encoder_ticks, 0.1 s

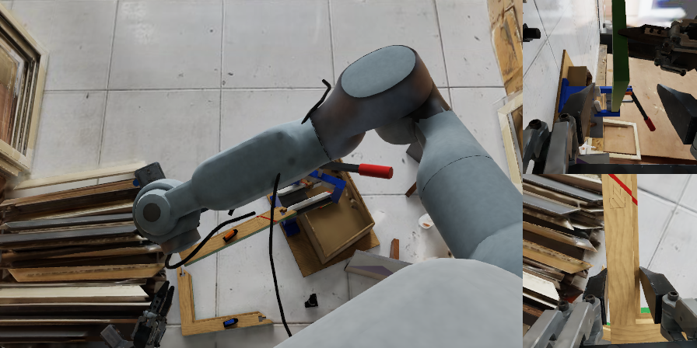R joints 4 76 -74 86 143 -2 66, 429 35 180, 19 0 -98, -6 -100 -2, 30. L joints 75 -57 3 -66 -94 20 55, 336 101 172, 64 -77 0, 0 0 100, 59. Camera 105 27 1190, 32 -18 -93, -50 -87 0
2092,2911,1202,3031,3675,2027,2804,30,2902,1405,2084,1292,977,2273,2678,59

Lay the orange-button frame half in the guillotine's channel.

2089,2920,1204,3015,3676,2042,2811,0,2894,1395,2088,1301,982,2271,2674,60
